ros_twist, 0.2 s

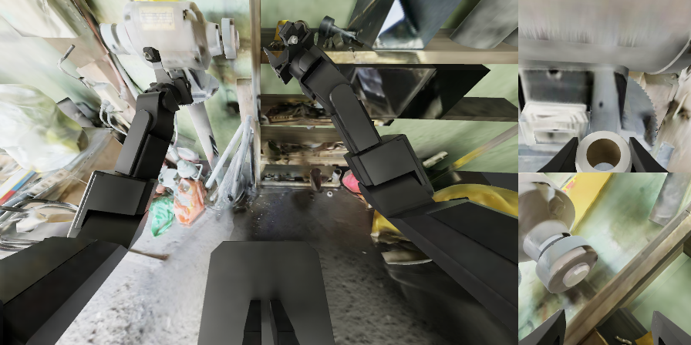R 704 -14 1016, 75 62 21, 36 -66 66, 53. L 720 279 898, 97 -5 -22, -2 -99 11, 31. Base. Camera 217 26 1167, 51 0 -86, 0 -100 0

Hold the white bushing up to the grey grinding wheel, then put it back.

right_twist: {linear: {x: 0.000, y: 0.000, z: 0.000}, angular: {x: 0.00, y: 0.00, z: 0.00}}
right_gripper: {position: 0.054}
left_twist: {linear: {x: 0.012, y: 0.003, z: -0.063}, angular: {x: 0.18, y: 0.09, z: 0.19}}
left_gripper: {position: 0.000}
cmd_vel: {linear: {x: 0.000, y: 0.000}, angular: {z: 0.00}}
